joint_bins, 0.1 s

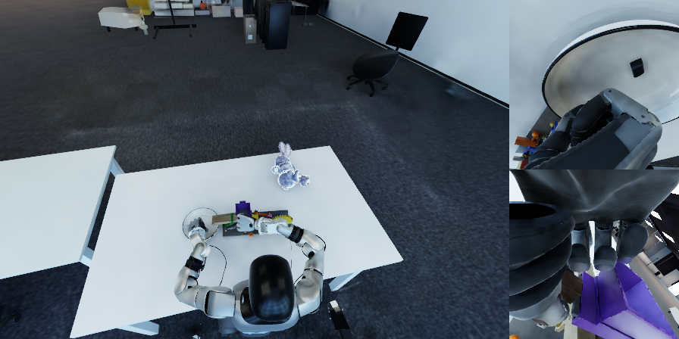R joints -70 -33 56 1 -60 -30 20, 330 63 123, 54 4 -84, 5 -100 -2, 23, tips 6 -79 134, 6 -114 133, 13 -77 86, 27 -80 86, 39 -82 70. L joints -20 49 -16 -8 24 53 -32, 352 258 46, 29 -41 -87, 82 57 0, 15, tips 9 79 132, 5 106 131, 10 78 86, 25 81 82, 38 84 71. Camera -129 50 1011, 66 -4 -75, -4 -100 2

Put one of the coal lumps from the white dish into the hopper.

128 128 128 128 128 128 128 81 128 128 128 128 128 128 128 128 128 128 128 128 128 128 128 128 128 128 128 128 128 128 0 128 128 128 128 128 128 128 128 128 128 128 128 128 128 128
